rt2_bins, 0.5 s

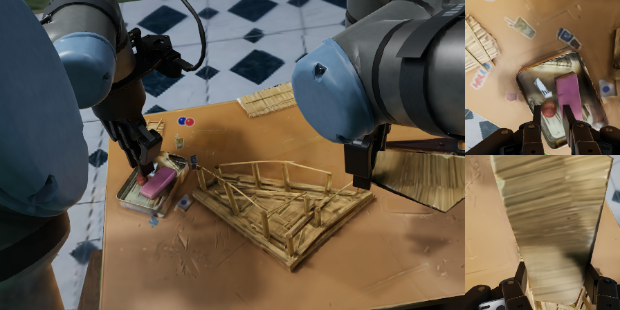R 494 -103 123, -8 4 -100, -88 47 9, 55. L 619 209 45, -6 -2 -100, -76 -65 6, 23. Camera -2 18 714, 68 6 -74, -5 -99 -13

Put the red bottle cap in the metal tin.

0 166 226 126 128 128 128 139 115 152 168 124 115 180 81
